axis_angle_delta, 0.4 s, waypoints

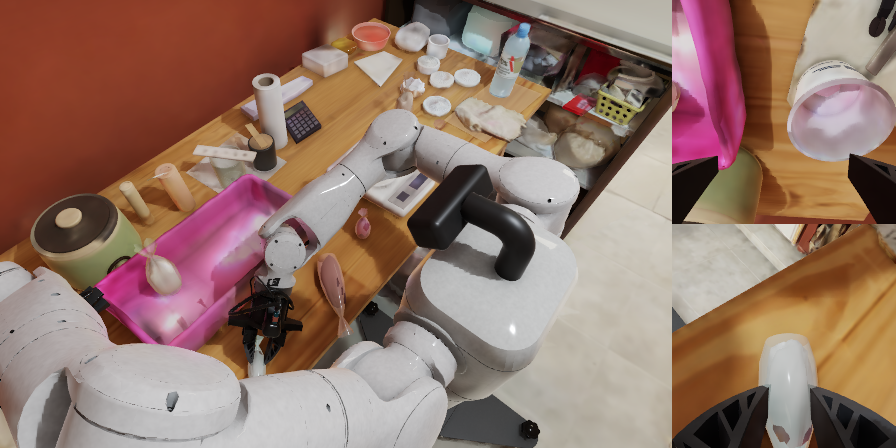R 270 226 28, -25 63 -73, 68 65 34, 22. L 480 427 206, 42 4 -91, -9 100 0, 89. Camera -28 321 868, 39 -45 -81, -76 -65 0

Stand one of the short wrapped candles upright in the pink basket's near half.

right position: 0.2 0.0 3.3; rotation: 0.75 -0.56 -0.35 0.4; gripper: 1.1
left rotation: 0.80 0.34 -0.49 0.1; gripper: 8.9
